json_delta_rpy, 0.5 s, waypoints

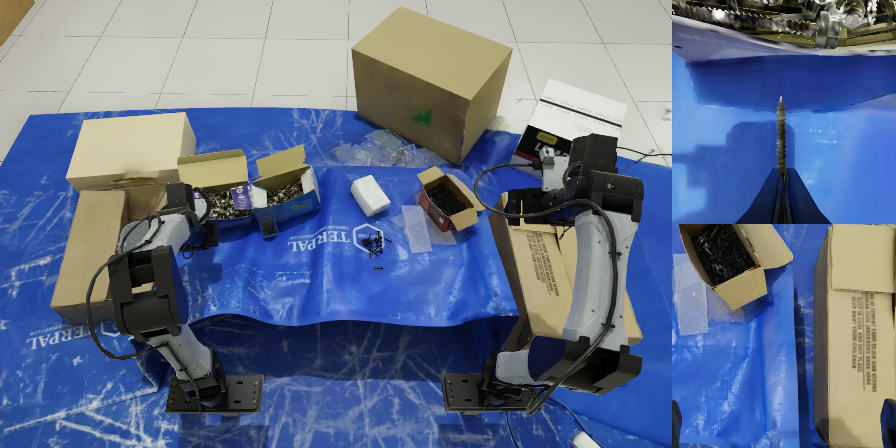R 282 -360 304, 48 0 -88, -2 -100 -1, 98. L 367 379 51, 36 4 -93, 12 -99 0, 3. Camera -185 32 988, 54 0 -84, 0 -100 -1

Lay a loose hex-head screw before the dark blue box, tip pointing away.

{"right": {"position": {"x": 0.1, "y": 0.0, "z": 0.1}}, "left": {"position": {"x": 0.2, "y": -3.5, "z": -17.5}, "rotation": {"roll": -0.9, "pitch": 0.3, "yaw": -1.8}, "grip": 0.00}}
